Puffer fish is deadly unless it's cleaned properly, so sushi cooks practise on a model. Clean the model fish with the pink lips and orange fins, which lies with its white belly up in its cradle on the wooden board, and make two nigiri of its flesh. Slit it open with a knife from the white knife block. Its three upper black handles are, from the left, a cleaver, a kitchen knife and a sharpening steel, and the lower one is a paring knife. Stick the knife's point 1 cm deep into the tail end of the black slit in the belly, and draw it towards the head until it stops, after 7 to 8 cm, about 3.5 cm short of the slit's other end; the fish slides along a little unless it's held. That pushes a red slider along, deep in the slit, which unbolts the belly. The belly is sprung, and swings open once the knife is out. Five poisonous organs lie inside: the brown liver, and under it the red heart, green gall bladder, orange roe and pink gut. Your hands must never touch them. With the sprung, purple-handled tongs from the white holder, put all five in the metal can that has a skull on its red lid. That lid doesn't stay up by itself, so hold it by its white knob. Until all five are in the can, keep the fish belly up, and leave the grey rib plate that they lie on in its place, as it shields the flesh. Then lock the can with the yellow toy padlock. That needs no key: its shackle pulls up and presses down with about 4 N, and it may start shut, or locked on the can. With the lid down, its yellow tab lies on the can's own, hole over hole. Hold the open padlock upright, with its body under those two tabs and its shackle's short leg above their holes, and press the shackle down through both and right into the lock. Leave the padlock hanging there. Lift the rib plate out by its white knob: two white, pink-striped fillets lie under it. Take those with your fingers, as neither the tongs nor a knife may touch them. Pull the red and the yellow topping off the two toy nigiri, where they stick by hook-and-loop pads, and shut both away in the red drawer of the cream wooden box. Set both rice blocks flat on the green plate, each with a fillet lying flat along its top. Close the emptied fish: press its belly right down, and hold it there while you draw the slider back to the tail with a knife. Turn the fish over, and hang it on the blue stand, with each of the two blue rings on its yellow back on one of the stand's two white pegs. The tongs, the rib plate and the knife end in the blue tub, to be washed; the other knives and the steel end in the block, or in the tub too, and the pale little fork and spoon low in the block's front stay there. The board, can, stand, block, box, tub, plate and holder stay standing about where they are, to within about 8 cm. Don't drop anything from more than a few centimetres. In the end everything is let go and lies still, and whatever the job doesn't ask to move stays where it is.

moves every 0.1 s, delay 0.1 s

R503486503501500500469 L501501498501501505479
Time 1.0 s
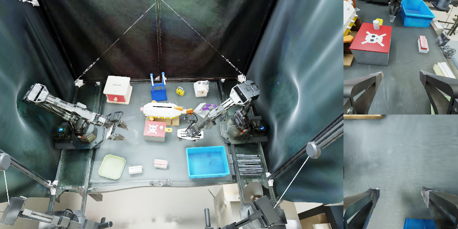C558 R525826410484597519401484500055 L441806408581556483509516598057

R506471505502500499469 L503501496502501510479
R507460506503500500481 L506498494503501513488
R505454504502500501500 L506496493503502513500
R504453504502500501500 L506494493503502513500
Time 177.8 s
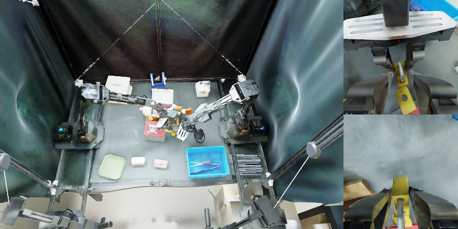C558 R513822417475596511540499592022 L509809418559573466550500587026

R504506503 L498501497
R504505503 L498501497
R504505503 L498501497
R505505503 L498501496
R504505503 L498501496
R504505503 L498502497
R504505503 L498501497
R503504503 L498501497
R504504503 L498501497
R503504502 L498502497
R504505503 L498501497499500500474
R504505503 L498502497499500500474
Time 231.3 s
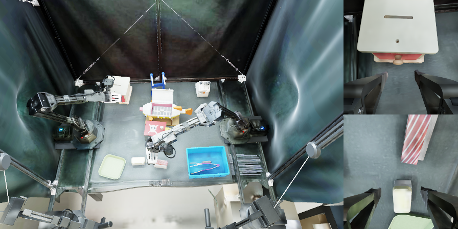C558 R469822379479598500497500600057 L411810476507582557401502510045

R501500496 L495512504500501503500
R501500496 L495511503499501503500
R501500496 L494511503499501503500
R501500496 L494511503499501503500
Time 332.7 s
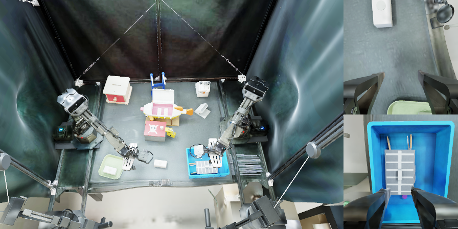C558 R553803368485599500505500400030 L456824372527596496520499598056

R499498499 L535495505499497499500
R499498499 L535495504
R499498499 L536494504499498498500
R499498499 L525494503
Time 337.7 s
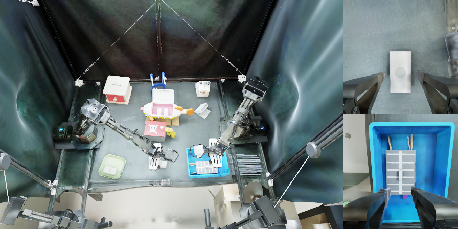C558 R553802368484599499505500400030 L486832375528596497515499599056

L503506499
L503505500
L502503501
hold
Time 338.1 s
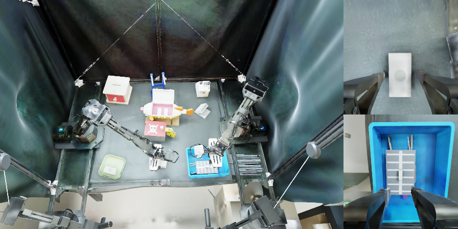C558 R553802368484599499505500400030 L487834374528596496515499599056

hold
hold
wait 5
L500500500500499500471
L500498500500499500471
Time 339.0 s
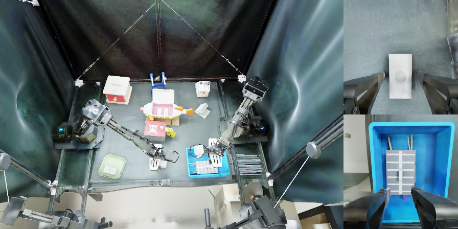C558 R553802368484599499505500400030 L487834375529596496514499599040

L500498500500499500482
L500499499500500501491
L500499500500500500491
L500498499500500500491
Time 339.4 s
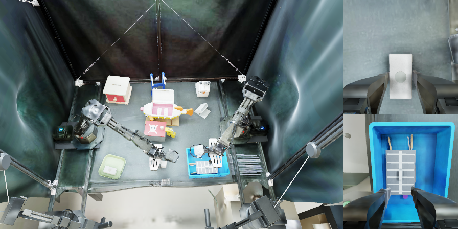C558 R553802368484599499505500400030 L487834375529596497514499599036

L500483500
L500465500
L488457498499501499490
L478454497498502498490
L466469497499503498490
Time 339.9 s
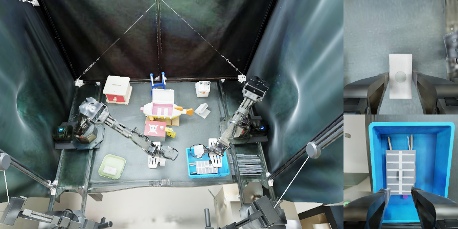C558 R553802368484599499505500400030 L483824376528596497513499599036

L458485496500504499490
L457494495500505499490
L458496496499504499490
L458497497499503499490
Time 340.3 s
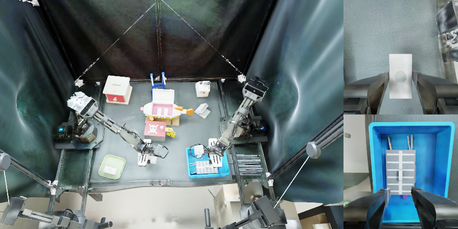C558 R553802368484599499505500400030 L467821377528596496517499599036

L458497498499503499490
L458498498500504499490
L457499497500504500490
L458500498500503500490
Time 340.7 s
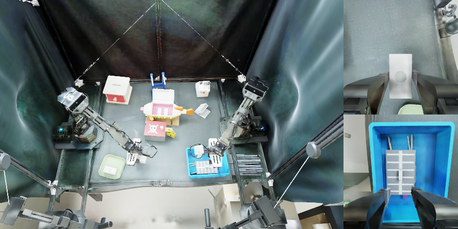C558 R553802368484599499505500400030 L455821377528596495519500598036

L458501498500504500490
L457500498500504499490
L458501499500503500490
L457502499501504500490
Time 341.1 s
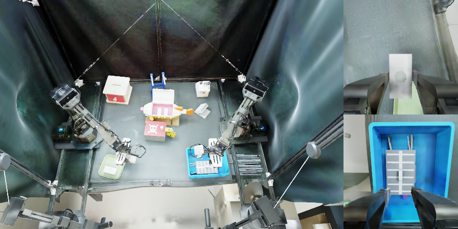C558 R553802368484599499505500400030 L440820377529596493522500598036

L457502500501504500490
L457503500501504501490
L460509501501504501490
L465514501501503501490
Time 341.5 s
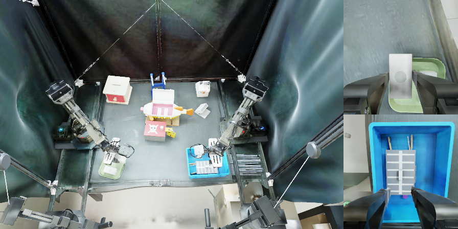C558 R553802368484599499505500400030 L426821378529595492524501597036

L472516501502503501490
L483518500502502501490
L492518500
L496519501
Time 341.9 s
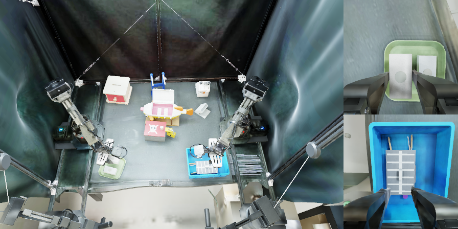C558 R553802368484599499505500400030 L420826378529595492526501597036

L497518501
L497514501
L497513501
L497513502
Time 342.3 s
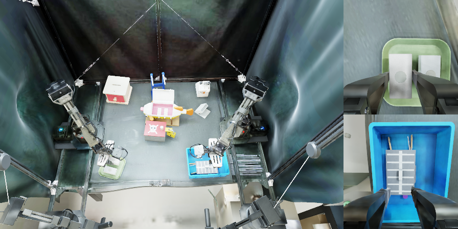C558 R553802368484599499505500400030 L420829378529595491526501597036

L497514502
L497514501
L497512502
L497508502
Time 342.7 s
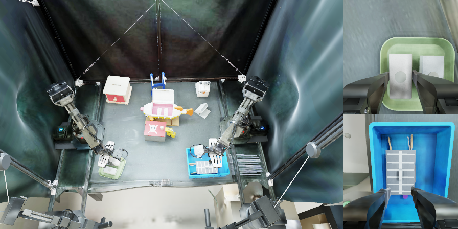C558 R553802368484599499505500400030 L420832377529595491526501597036

L496506502
L497505502
L496505503
L496505503
L497505502
L497505502
L496505502
L497505502
L497505502
L497505502
L497505502
L497505502
L497505502
L497505502
L497505502
L497505502
L496505502
L497505502
L497505501
L497504501
L497505502
L497505502
L497504501
L497505502
L497505502502501501514
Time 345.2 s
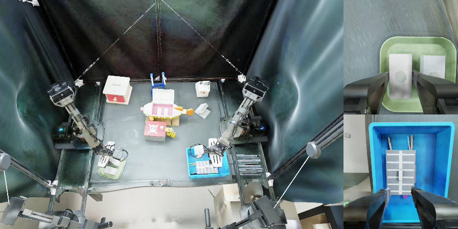C558 R553802368484599499505500400030 L420832378529595492526501597036

L497504502502501501510
L496505502502501501507
L497505502
L497505501
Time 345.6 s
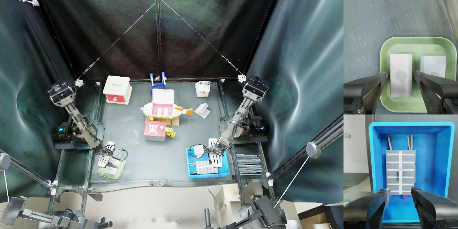C558 R553802368484599499505500400030 L420832378530595492526500597046

L496505502
L496504502
L496504501
L497489501
L496474501
